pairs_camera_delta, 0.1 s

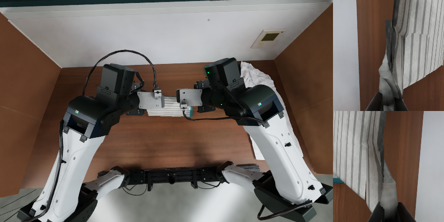R 103 -63 504, -33 -19 93, -8 -97 -23, 11. L -83 -57 494, 28 -26 92, 7 96 25, 12. Camera 804, -1 -37 -93

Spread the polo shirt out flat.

R: position x=+2 y=+35 z=+18 rotation rx=-3.2 ry=+0.4 rz=+1.4 grip=-11 | L: position x=+8 y=+36 z=+27 rotation rx=-4.5 ry=-0.7 rz=+0.8 grip=-12
